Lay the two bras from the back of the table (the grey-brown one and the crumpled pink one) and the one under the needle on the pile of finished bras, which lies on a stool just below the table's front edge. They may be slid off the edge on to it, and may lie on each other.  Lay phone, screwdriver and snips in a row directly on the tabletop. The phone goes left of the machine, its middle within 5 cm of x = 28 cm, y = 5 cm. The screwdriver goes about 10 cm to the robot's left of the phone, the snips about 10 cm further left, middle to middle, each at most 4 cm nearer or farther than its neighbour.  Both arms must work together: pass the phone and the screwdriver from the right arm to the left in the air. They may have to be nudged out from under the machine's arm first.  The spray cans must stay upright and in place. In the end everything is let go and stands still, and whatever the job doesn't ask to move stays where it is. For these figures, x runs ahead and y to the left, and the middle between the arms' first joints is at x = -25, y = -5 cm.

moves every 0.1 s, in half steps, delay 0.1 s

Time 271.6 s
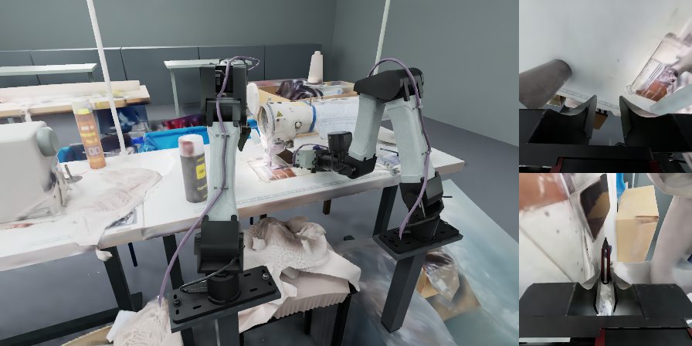C527 R552606495466526590508405531016 L475589468480596520574501568043

R512490436474512552490
R507498444474514552490
R502504447474514552490
R497506454474516552490
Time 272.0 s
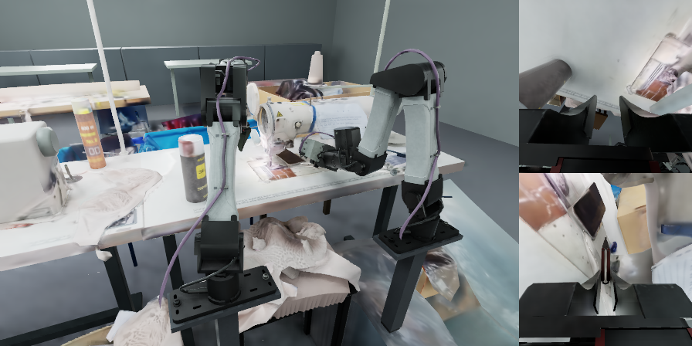C527 R552603487464527589530413538016 L475589468480596520574501568043

R498506459474518552490
R500504462476522553490
R502504461476522553490
R502506461478524552490
